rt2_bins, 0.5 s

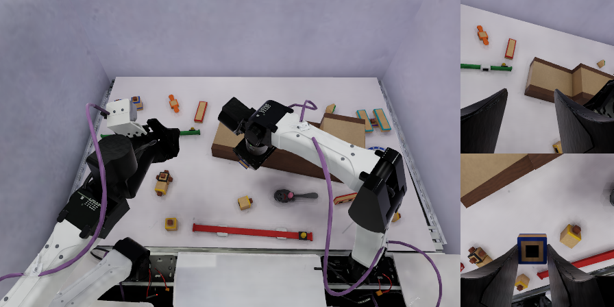R 273 -2 148, 35 -5 -94, -65 -73 -21, 31. L 266 202 297, 97 -17 -18, -10 -93 37, 54. Camera -110 32 836, 51 2 -86, 1 -100 -2

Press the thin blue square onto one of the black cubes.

0 109 125 171 186 153 131 255 117 97 155 72 103 120 87
